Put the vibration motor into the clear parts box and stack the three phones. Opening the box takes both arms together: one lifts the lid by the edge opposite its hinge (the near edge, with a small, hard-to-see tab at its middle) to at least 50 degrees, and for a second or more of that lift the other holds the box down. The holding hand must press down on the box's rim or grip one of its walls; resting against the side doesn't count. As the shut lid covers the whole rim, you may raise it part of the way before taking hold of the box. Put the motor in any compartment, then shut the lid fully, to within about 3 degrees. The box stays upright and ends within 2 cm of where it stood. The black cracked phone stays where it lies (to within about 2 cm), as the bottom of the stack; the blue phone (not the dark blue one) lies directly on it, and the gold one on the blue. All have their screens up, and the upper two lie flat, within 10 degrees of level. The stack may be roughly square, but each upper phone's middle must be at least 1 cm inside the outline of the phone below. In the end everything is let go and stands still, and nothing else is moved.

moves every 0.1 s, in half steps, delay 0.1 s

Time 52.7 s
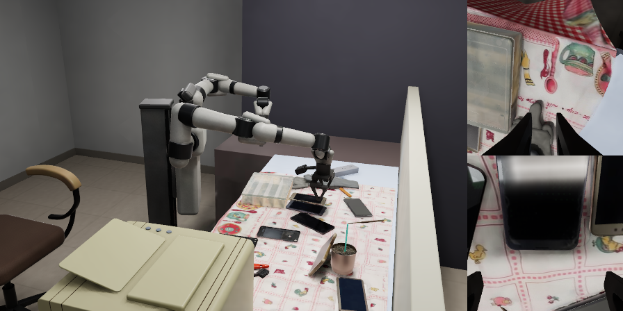C520 R587693651502600501540499592088e510620643 L530671740499598479509521597017e467609796

R498526496e504514490
R498524494
R500522488
R500520494
R500520494
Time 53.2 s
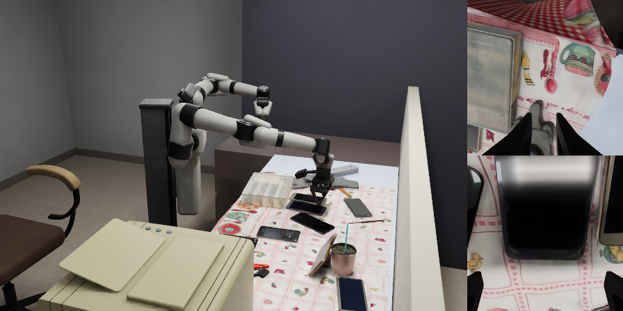C520 R587698650501600500539499592088e511622643 L530671740499598479509521597017e467609796

R500520496
R500518496
R500514496
R500514498
R500516498
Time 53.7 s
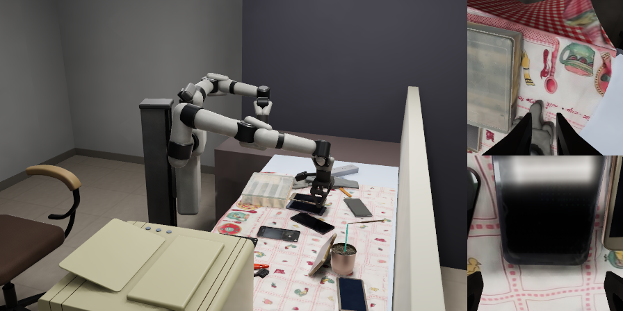C520 R587700650501600500539499592088e511624643 L530671740499598479509521597017e467609796

R500518496
R500520496
R500518496
R500518498
R500518498
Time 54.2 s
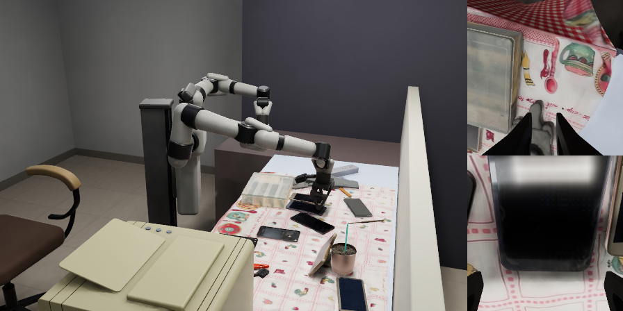C520 R587702650501600500539499592088e512625643 L530671740499598479509521597017e467609796

R500516496
R498512496
R500508496
R500506496
R498506498
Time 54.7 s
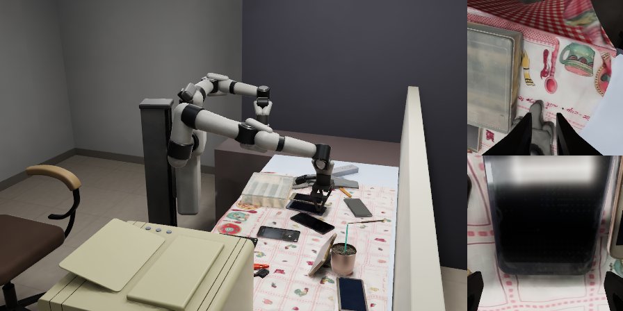C520 R588704650501600500539499592088e512626643 L530671740499598479509521597017e467609796

R498508496
R498506496
R498504498
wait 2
R500504500
R500508502500502500500
R498510502
R498510502
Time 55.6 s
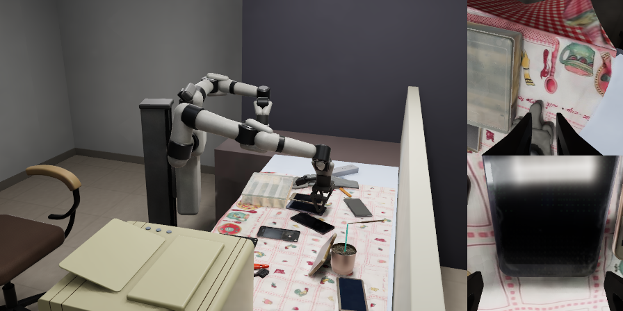C520 R588705649501600499540500591088e512626643 L530671740499598479509521597017e467609796

R500508506
R500510504
R500508506
R500508504
R500508502
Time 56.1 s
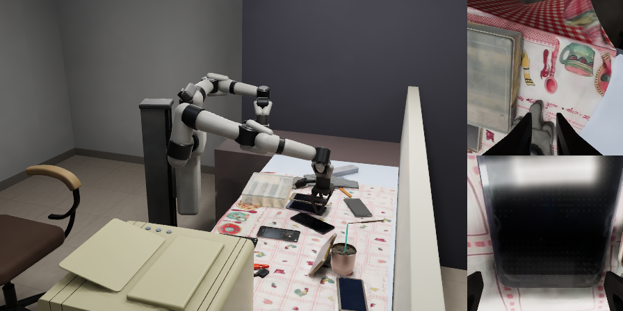C520 R587707649501600500541500591088e512627643 L530671740499598479509521597017e467609796

R500508502
R500508502
R500510504
R500510504
R498510504
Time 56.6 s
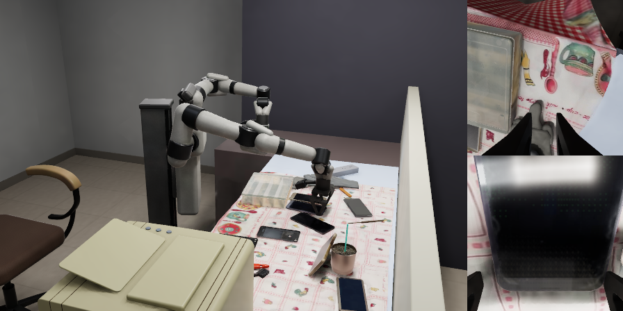C520 R588708649501600500541500591088e512628643 L530671740499598479509521597017e467609796

R496510506
R496508504
R496508502
R496508502
R498508502
R498508502
R496508506
R496508504
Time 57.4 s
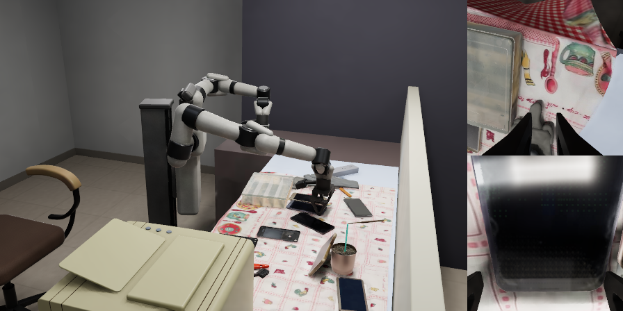C520 R588708650502600500541499591088e512628643 L530671740499598479509521597017e467609796

R496508500
R496500502
R498492504
R498494502
R500494506
R502498506
R502500504
R502500496
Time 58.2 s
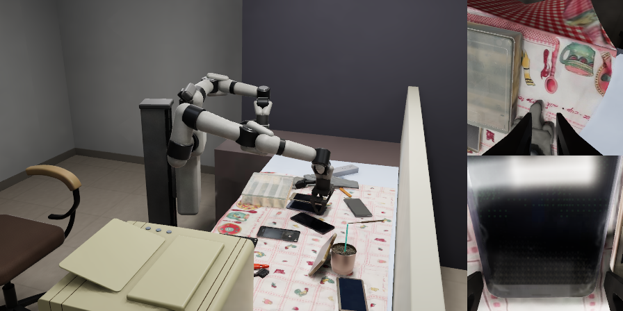C520 R588709652501600501540499592088e513628644 L530671740499598479509521597017e467609796

R502502494
R502498496
R502496496
R502496498
R502496498
R502496496
R502496496
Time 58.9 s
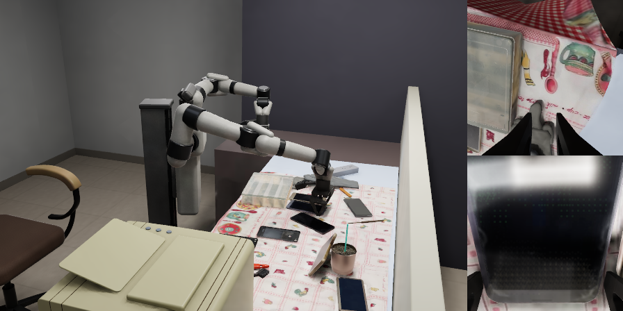C520 R588710651501600500540500592089e513629644 L530671740499598479509521597017e467609796

R500496496
R500496498
R500496498
R500496498
R502496502
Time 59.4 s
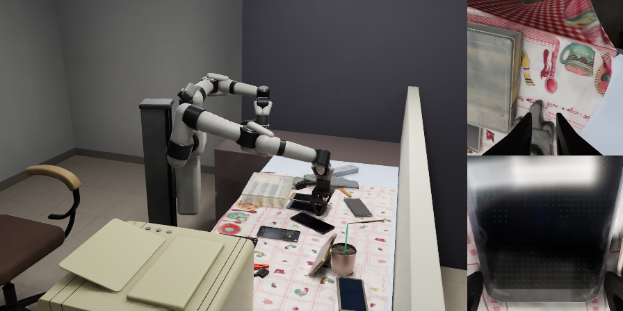C520 R588710651501600500540500592089e513629644 L530671740499598479509521597017e467609796

R502496500500498500477
R502496500500500500477
R500500500500500500487
R500500502500500500487
R500500500500500500487
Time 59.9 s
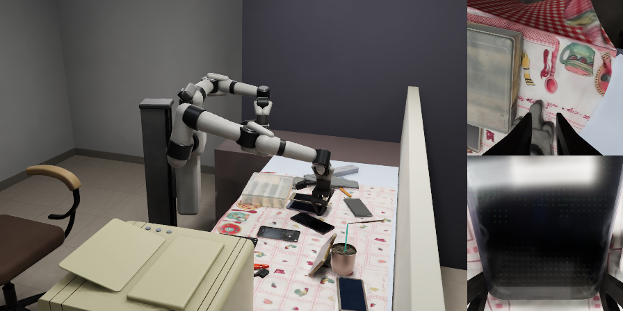C520 R588710651501600500540500592079e513629645 L530671740499598479509521597017e467609796

R508482496
R516462494
R512452470498506500490
R504450450500512500490
R498462450500512500490
